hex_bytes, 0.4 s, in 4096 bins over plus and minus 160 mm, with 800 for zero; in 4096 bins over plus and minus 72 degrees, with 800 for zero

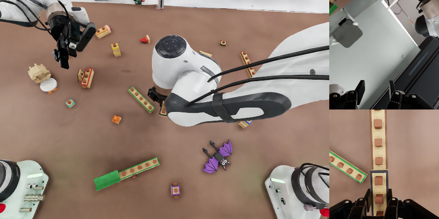R 26 669 287, -1 100 3, 98 1 -20, 32. L -272 453 338, 36 -12 -92, 66 -66 35, 46. Camera 790, 3 93 37, 100 -3 0

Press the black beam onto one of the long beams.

8B165378680F7FF467FF58027FC8088088038027BE
